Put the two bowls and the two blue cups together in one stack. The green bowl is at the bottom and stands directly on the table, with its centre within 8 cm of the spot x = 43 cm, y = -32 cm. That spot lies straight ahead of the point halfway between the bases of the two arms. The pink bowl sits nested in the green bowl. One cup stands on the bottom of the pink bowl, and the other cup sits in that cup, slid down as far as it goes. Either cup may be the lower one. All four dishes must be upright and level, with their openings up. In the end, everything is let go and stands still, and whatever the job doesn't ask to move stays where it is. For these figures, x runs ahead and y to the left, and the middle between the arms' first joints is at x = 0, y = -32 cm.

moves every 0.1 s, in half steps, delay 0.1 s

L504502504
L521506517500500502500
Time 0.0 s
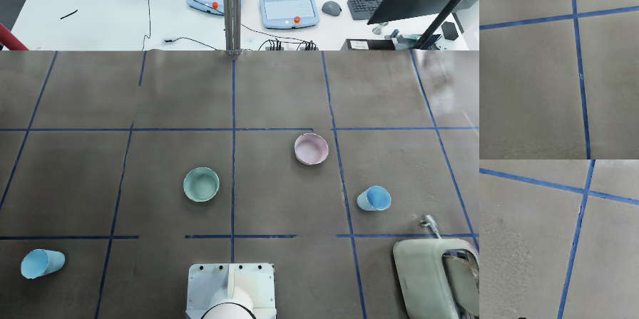C570 R689656311502600500598498520087 L280646303496600492599503490087

L544512536500502504500
L577520558502502506500
L614528579504504508500
L657540595506504510500
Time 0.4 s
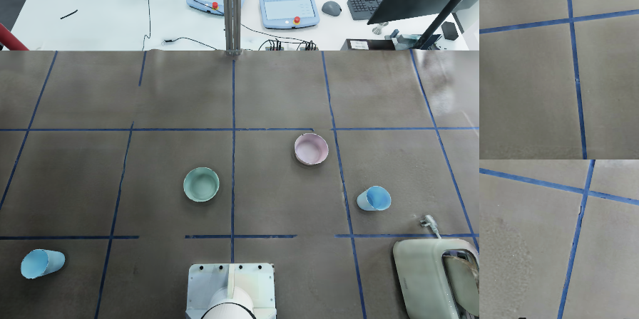C570 R689656311502600500598498520087 L284647307495600492599505489087

L699552605508504508500
L741564607510504506500
L700552581508502504500
L732560571510502500500
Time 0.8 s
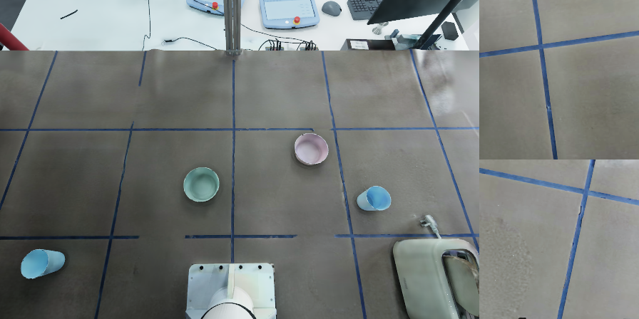C570 R689656311502600500598498520087 L305653319491599495599509488087

L765566557510502496500
L718554542508502496500
L760562528510500492500
L695546515508500494500
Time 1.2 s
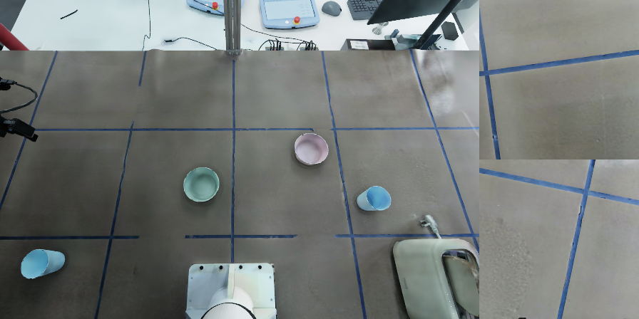C570 R689656311502600500598498520087 L333660326491600499599508488087

L744554500507500488500
L789560480507498482500
L743550478505498484500
L780552455505496478500
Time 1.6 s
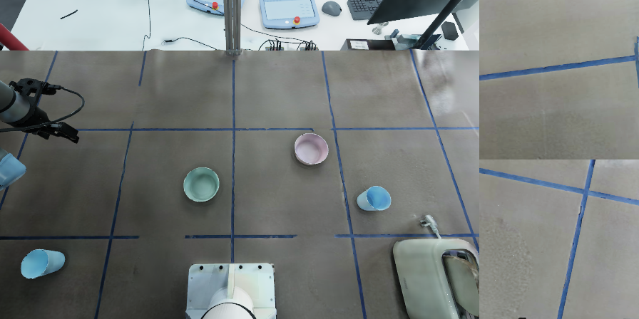C570 R689656311502600500598498520087 L361667327496600502599505488087

L708536460503496484500
L745538438503494478500
L772536413501492474500
L723528425499494478500
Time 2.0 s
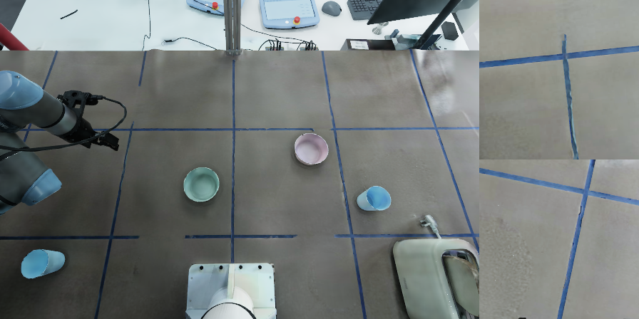C570 R689656311502600500598498520087 L390673322503600504599497490087

L742524404497492474500
L741516390495492472500
L690510411495494478500
L689506401493492476500
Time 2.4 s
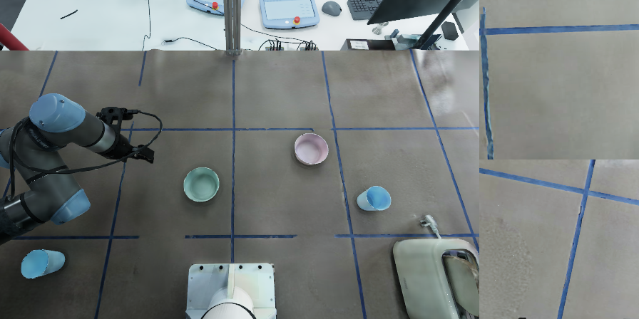C570 R689656311502600500598498520087 L419676311514599503599487494087

L674500402493492478500
L658498406493492478500
L626496422493494482500
L586496446495496488500
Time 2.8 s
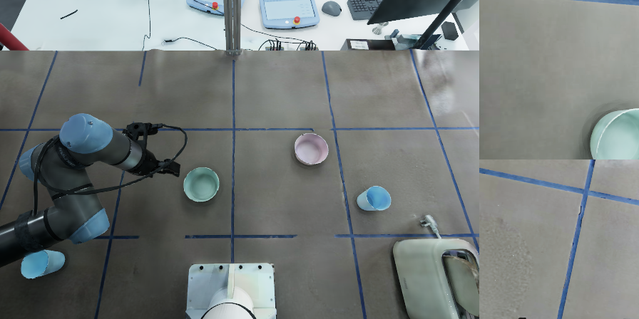C570 R689656311502600500598498520087 L440677300522597501597478497087

L553496467498498492500
L527496483
L516496491
L508496496
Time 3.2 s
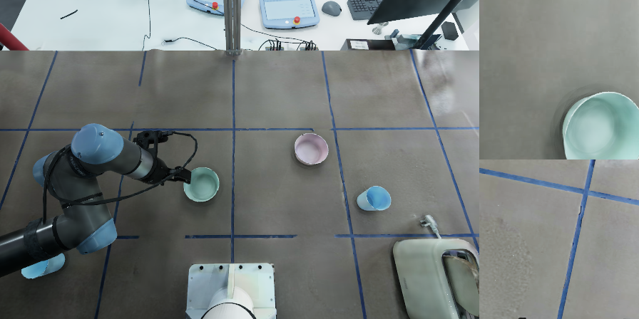C570 R689656311502600500598498520087 L448677295526597499597474499087

L506496498
L504498500
hold
hold
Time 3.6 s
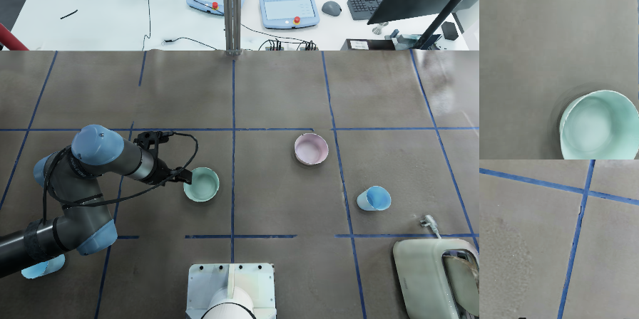C570 R689656311502600500598498520087 L449676294527596500596473499087

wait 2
R486502511
R448510539502498502500
R386524578502496504500
R307540615504494510500
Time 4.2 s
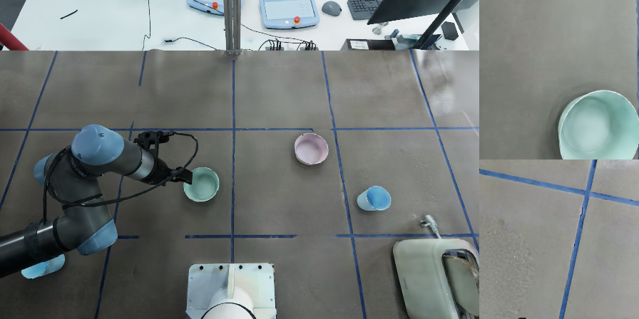C570 R687656312501600500598499520087 L449676294527596500596473499087

R327536600502496508500
R261550614503496514500
R312540581500496510500
R240554584501496516500
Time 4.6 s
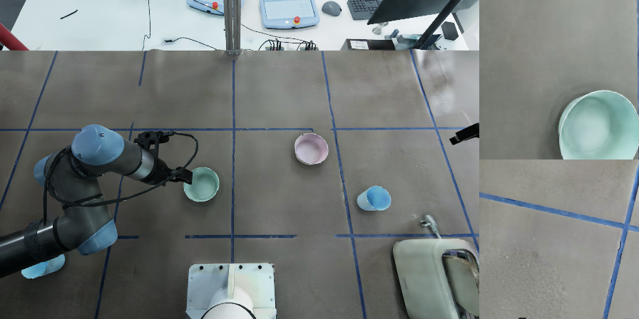C570 R666661325498600501598502522087 L449676294527596500596473499087

R295542560499496512500
R218554555497496518500
R277542537497496516500
R209550524495496522500
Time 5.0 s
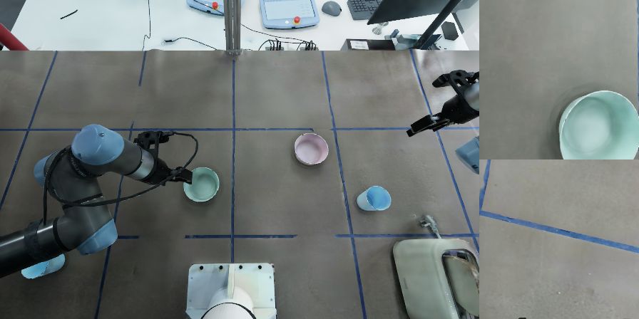C570 R638666334492600501597507524087 L449676294527596500596473499087

R274538513495498516500
R221544495493498520500
R287532490495498516500
R255534476491498518500
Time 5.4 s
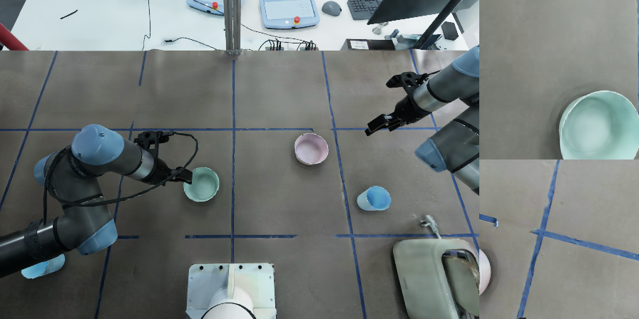C570 R607672336484599499596515524087 L449676294527596500596473499087

R256530464491498520500
R286526462491500516500
R342518469493500512500
R403510479494500508500
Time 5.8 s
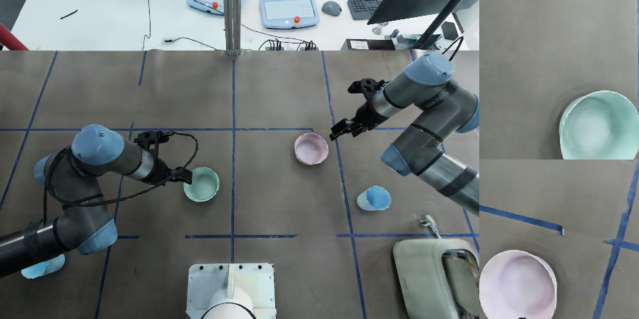C570 R580675333477597495594523524087 L449676294527596500596473499087

R447506486
R474502493
R488502497
R494500498
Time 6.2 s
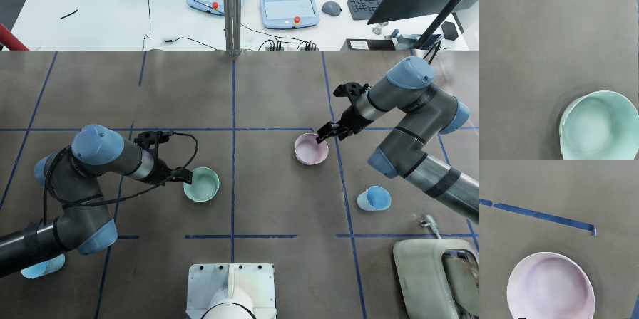C570 R571676331475597493594526524087 L449676294527596500596473499087

hold
hold
hold
hold
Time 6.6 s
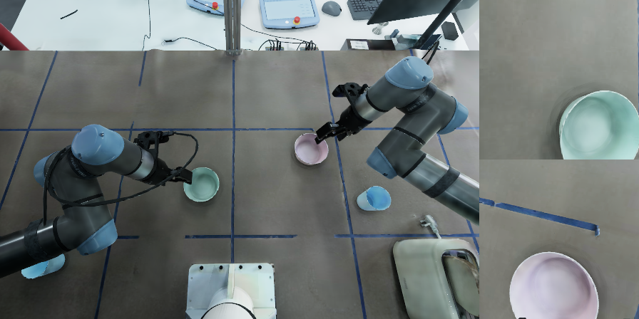C570 R570676331474596493593527524087 L449676294527596500596473499087

hold
R508508506500500500460 L504510502500500500460
R516516509500500500460 L508522504500500500460
R521522513500500500460 L510530506500500500460
R521530513 L512538507
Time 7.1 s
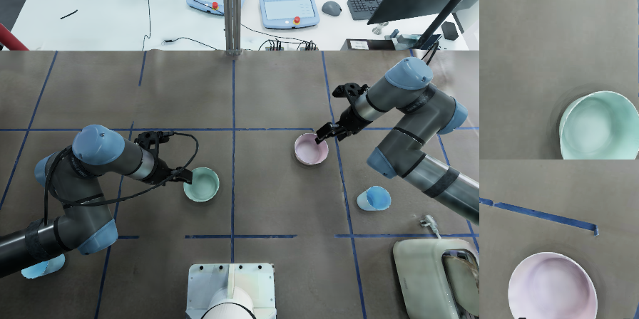C570 R571677331474596493593527524084 L449677295527596500596473499083

R519534513502500500460 L512542509500500500460
R517538511502500500468 L514544509500500500470
R512542509502500500483 L510546508500500500485
R508542506500500500487 L508544506500500500487
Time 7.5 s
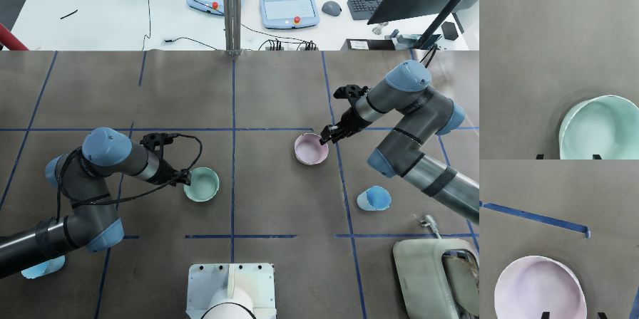C570 R573681332474596493593527524046 L450682296527596500596473499045

R504540504500500500490 L506542504500500500492
R502538502 L504540502
R500530500 L502532500
R500524500 L502526500
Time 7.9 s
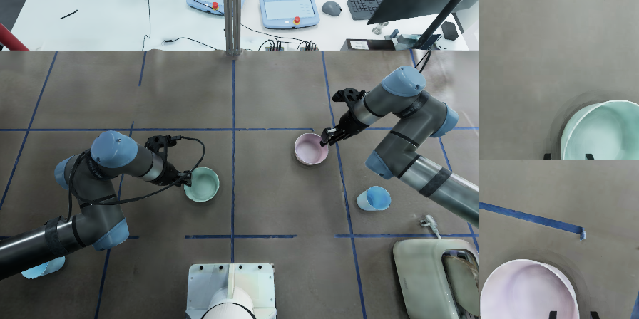C570 R574686333474596493593527524034 L451687296527596499596473499034

R500520500 L500520500
R500512500500500500466 L500514500500500500466
R500508500500500500466 L500508500500500500466
R500504500500500500466 L502506500500500500466
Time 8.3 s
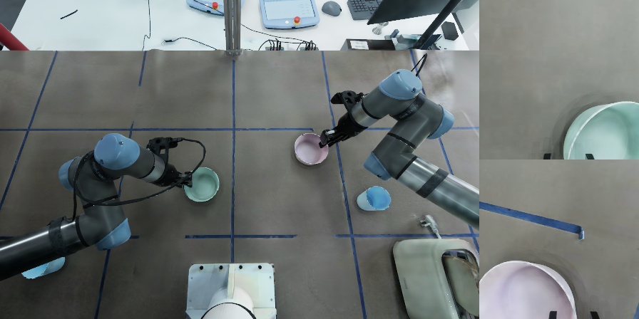C570 R574688333474596493593527524034 L451689296527596499596473499034

hold
R500502500500500500473 L502502500500500500475
R500502500500500500488 L502502500500500500490
hold
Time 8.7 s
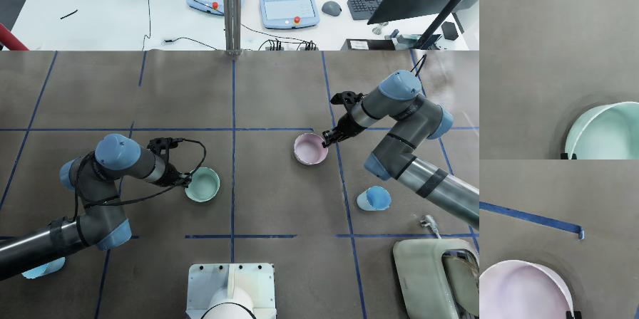C570 R574689333474596493593527524002 L451690296527596499596473499003

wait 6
R500488500 L498488500
R500476500 L498476500
R500464500 L498464500
R500454502 L498454500
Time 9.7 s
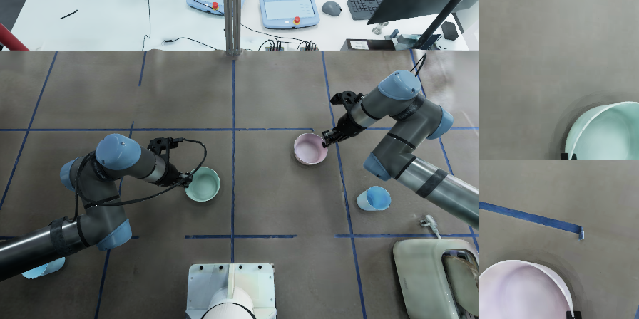C570 R574688333474596493593527524002 L451689296527596499596473499003

R502448502 L498450500
R502460502 L498460500
R502470502 L498470500
R502482502 L498482502
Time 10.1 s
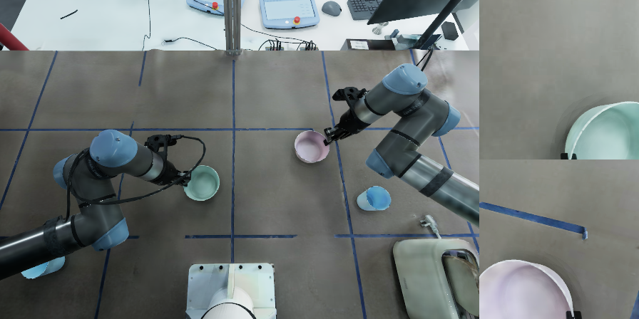C570 R574683333474596493593527524002 L451684296527596499596473499003

R502488502 L498488502
R504492502 L498492502
R504494502 L498494500
R502496502 L498496500
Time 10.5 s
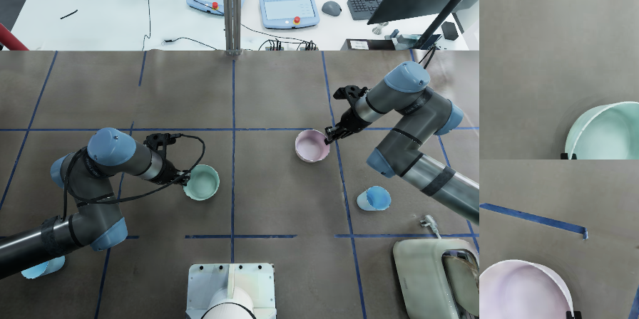C570 R574682333474596493593527524002 L451683296527596499596473499003

hold
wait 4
L533508520
L607520561
L681524601
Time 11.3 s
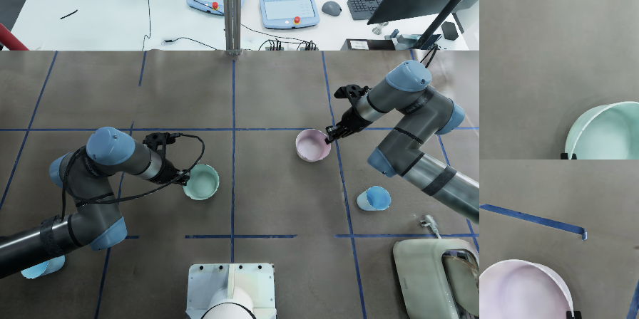C570 R574681333474596493593527524002 L452682297527596499596473499003

L701520611
L664512588
L611504559
L562500533
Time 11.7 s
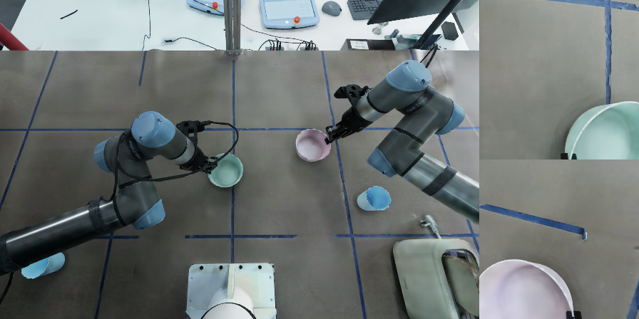C570 R574681333474596493593527524002 L473685308527596499596473499003

L529500517
L510500508
hold
L492500496
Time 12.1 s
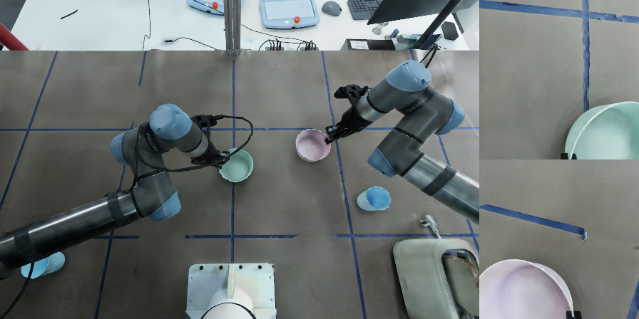C570 R574681333474596493593527524002 L479685312527596499596473499003

L488500495
L488500495
L490500494
L494500496
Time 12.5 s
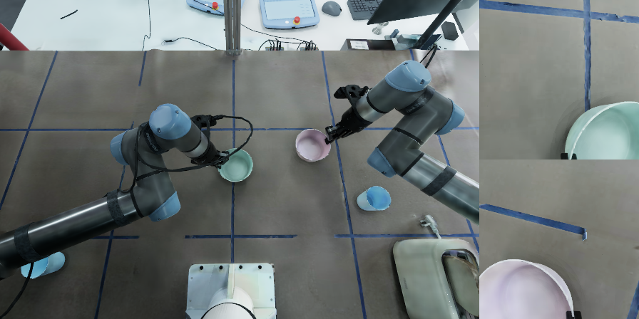C570 R574681333474596493593527524002 L479685311527596499596473499003

hold
hold
hold
L504500500
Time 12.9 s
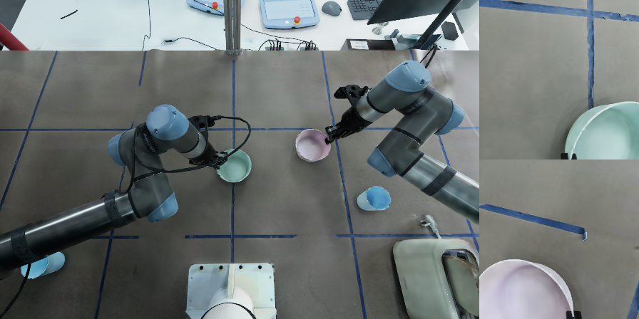C570 R574681333474596493593527524002 L478685311527596499596473499003

L504500500
L504512500
L504522500
L502530500
L500530500
L500526500
L500518500500500500518
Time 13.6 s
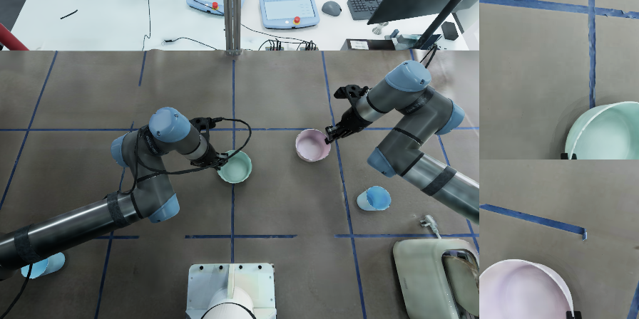C570 R574681333474596493593527524002 L478688311527596499596473499003

L500510500500500500518
L500506500500500500518
L498504500500500500518
L498502500500500500510
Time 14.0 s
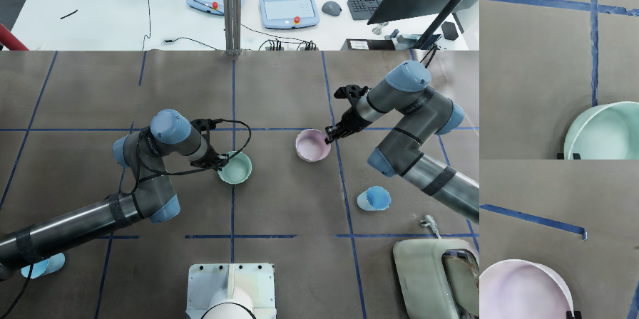C570 R574681333474596493593527524002 L478689311527596499596473499015

hold
hold
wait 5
L500488500500500500540
L500476500500500500540
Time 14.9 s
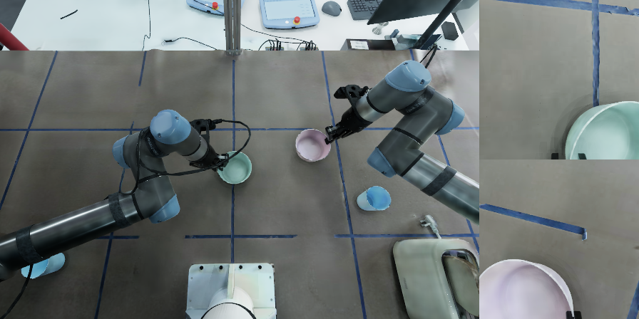C570 R574681333474596493593527524002 L478690311527596499596473499020

L500464500500500500540
L502454502500500500540
L502450502500500500540
L502448502500500500540
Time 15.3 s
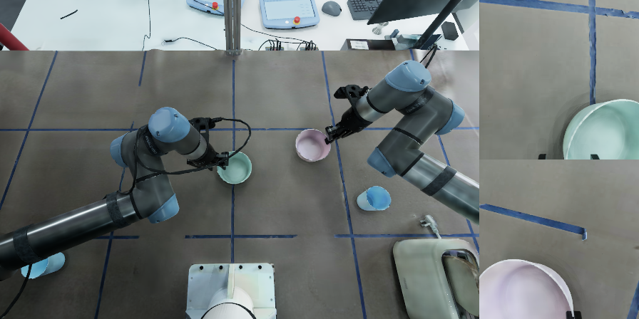C570 R574681333474596493593527524002 L478687311527596499596473499051

L502454502500500500530
L500466502500500500527
L500478502500500500523
L500488500502500500511
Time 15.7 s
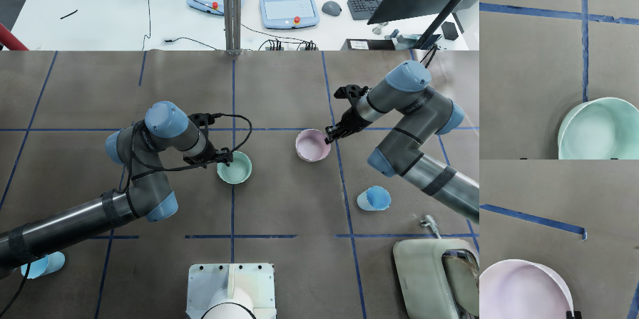C570 R574681333474596493593527524002 L478681311526596499596474499081

L500492500
L500496500
hold
hold
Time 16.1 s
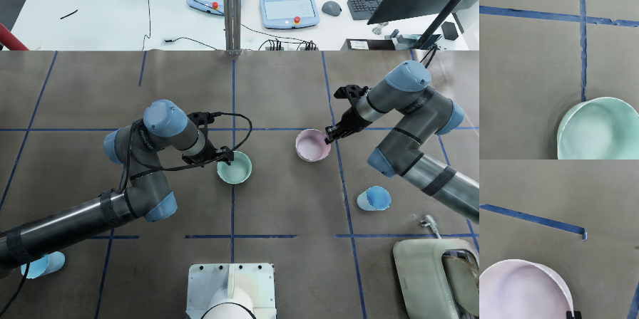C570 R574681333474596493593527524002 L478680311526596500596474499088

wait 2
L490500496
L453496488
L401486477498500504500
L342470459498500508500
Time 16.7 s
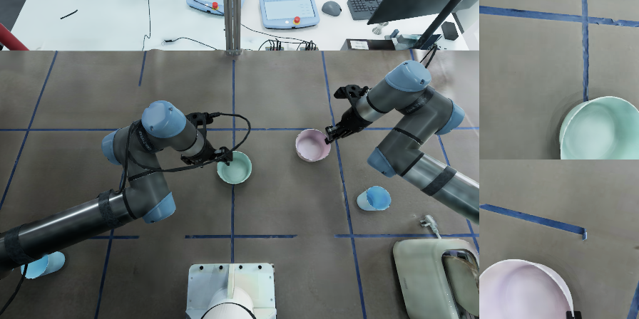C570 R574681333474596493593527524002 L476680310526596500596474499088

L285450442498500510500
L246428422501500514500
L295436434500500510500
L286418420501500512500
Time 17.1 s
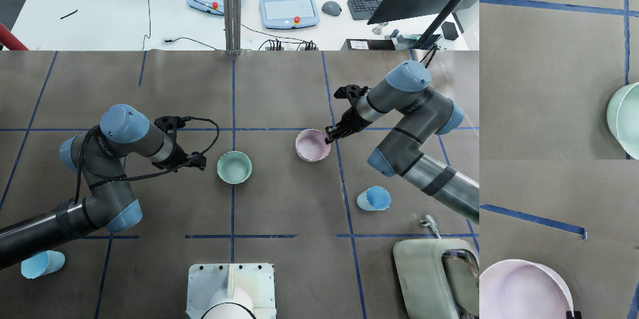C570 R574681333474596493593527524002 L453675304523597500597477499088

L285402410501500512500
L332418426498500510500
L330402418498500510500
L342398415498500510500
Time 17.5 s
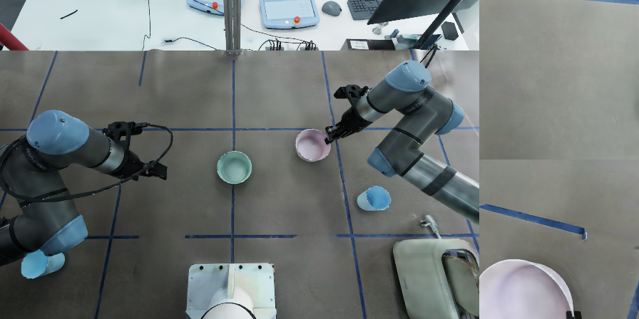C570 R574681333474596493593527524002 L429666295518598500598482499088

L356398417498498508500
L385412429500498508500
L422438452
L455462470
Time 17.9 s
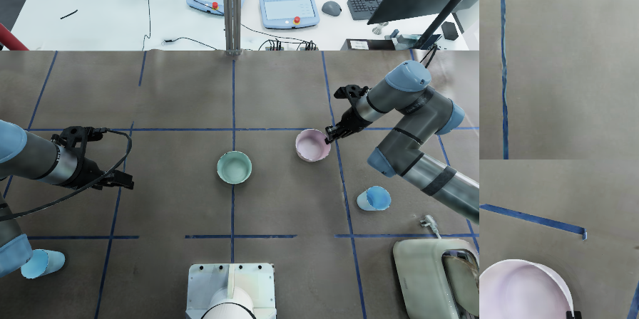C570 R574681333474596493593527524002 L412654285514599500599486499088

L475478485
L488490495
L494494498
L496498500
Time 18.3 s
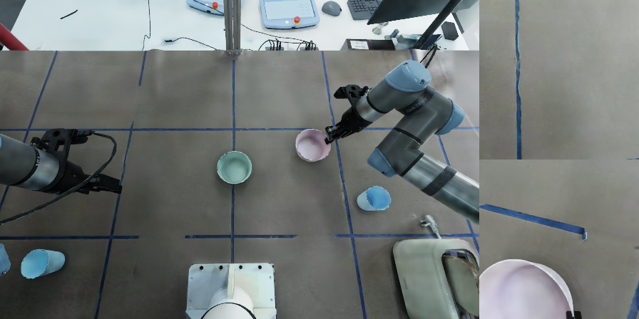C570 R574681333474596493593527524002 L408651282513599500599487499088

hold
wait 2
L496510492
L478536467498500502500
L451570430496500506500
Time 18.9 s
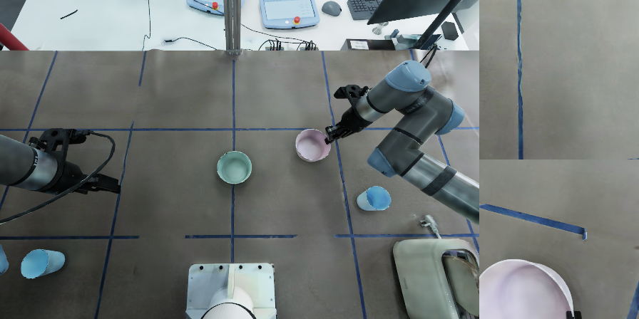C570 R574681333474596493593527524002 L407651282513599500599487499088

L414606386496498510500
L377628346495498514500
L339632313497498516500
L365602348497500514500
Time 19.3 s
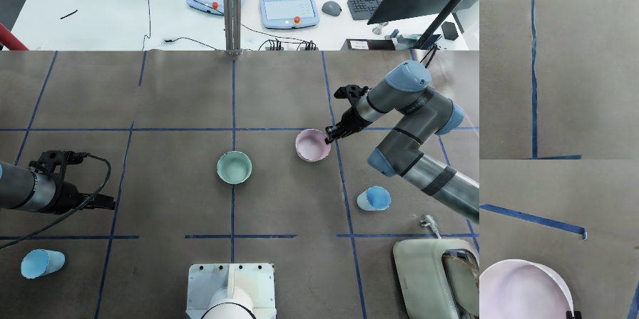C570 R574681333474596493593527524002 L398662270509600499600491500088

L342584341499500514500
L326558344501500512500
L306536345502502510500
L301510357502502508500
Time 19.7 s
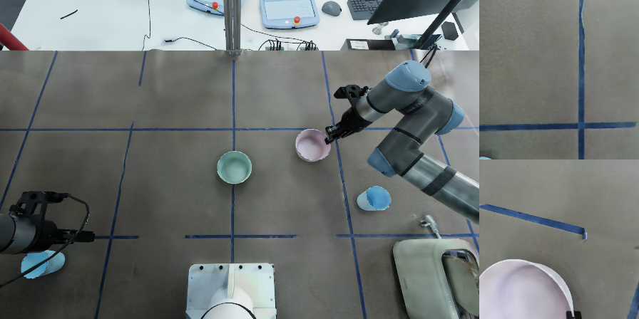C570 R574681333474596493593527524002 L380673251504600498600496500088

L312486385502502506500
L342470415
L381468446
L422474470
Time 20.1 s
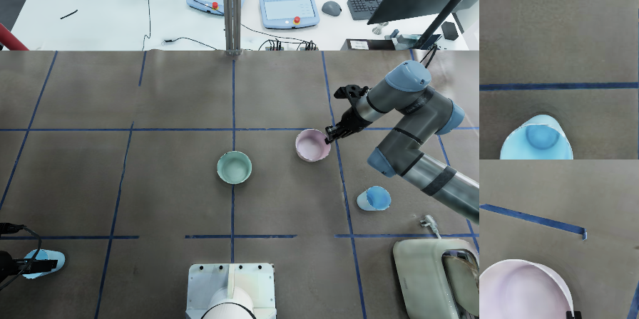C570 R574681333474596493593527524002 L357673235501600499600499500088

L455484484
L476492493
L488496497
L494500498
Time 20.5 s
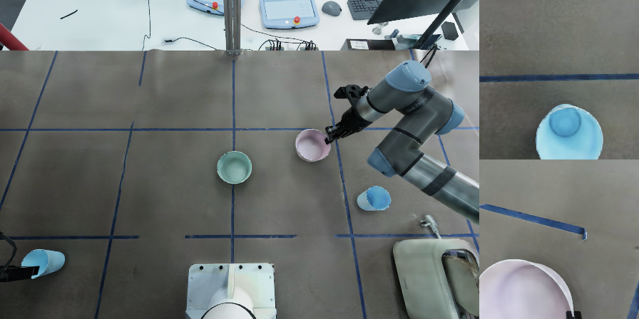C570 R574681333474596493593527524002 L351670233500600499600500499088

L496500498
hold
hold
hold
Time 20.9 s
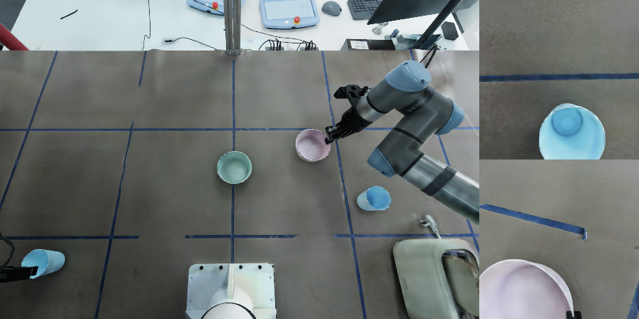C570 R574681333474596493593527524002 L350670233500600499600500499088

hold
R458494496
R351478483
R215450451
R233452453
R288460458
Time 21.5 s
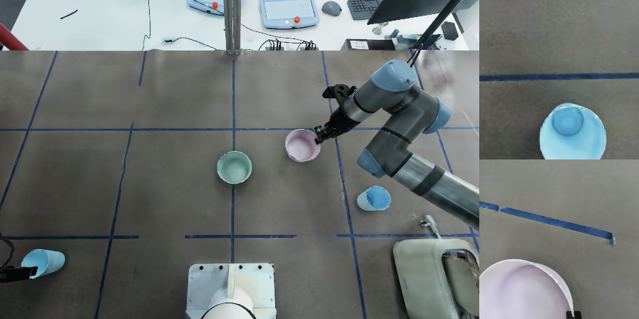C570 R559679332474596493593527524002 L350670233500600499600500499088

R240438426
R303452439
R247428408500500504498
R306442425
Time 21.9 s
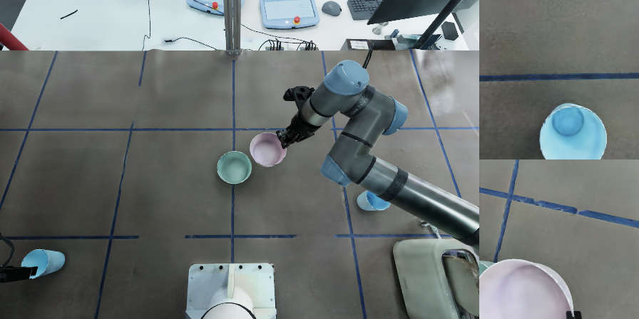C570 R531673325474596493593527524002 L350670233500600499600500499088

R322440424
R379456446
R422472462
R455484478
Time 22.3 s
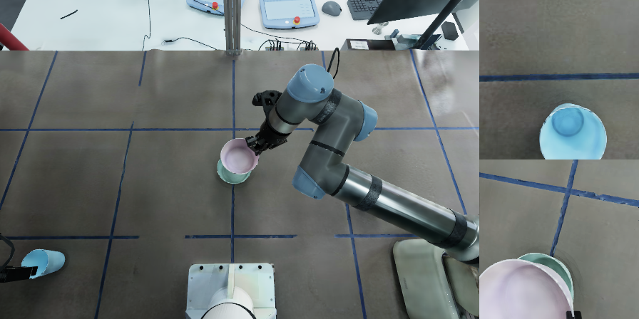C570 R509666317473596494593528524002 L350670233500600499600500499088

R475492487
R488496493
R492498494
R496498496
